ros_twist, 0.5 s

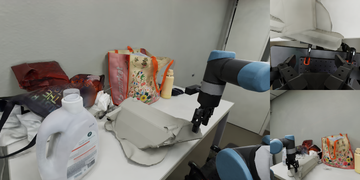R 234 51 145, 2 1 -100, 8 -100 -1, 85. Camera 27 569 446, 74 -59 -32, -60 -80 8

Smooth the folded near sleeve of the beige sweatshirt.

twist: {linear: {x: 0.033, y: 0.018, z: 0.107}, angular: {x: -0.01, y: -0.01, z: -0.40}}
gripper: {position: 0.085}
